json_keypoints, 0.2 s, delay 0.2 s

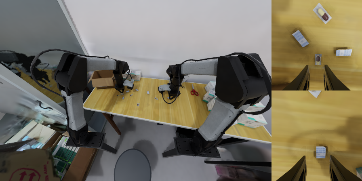R 312 -228 37, -2 -1 -100, 100 1 -2, 37. L 351 148 42, 0 -1 -100, -100 2 0, 25. Camera -83 -11 553, 65 7 -76, 7 -100 -4
{"right": {"points": [314.2, -227.3, 157.0, 283.1, -228.3, 37.6, 340.6, -227.6, 36.5]}, "left": {"points": [350.4, 148.7, 161.5, 328.3, 148.2, 41.5, 372.9, 147.5, 41.6]}}

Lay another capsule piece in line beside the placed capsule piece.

{"right": {"points": [314.6, -227.1, 157.2, 283.1, -228.3, 37.9, 340.9, -227.5, 36.6]}, "left": {"points": [348.9, 151.7, 160.7, 324.1, 152.2, 41.1, 370.1, 150.9, 40.4]}}
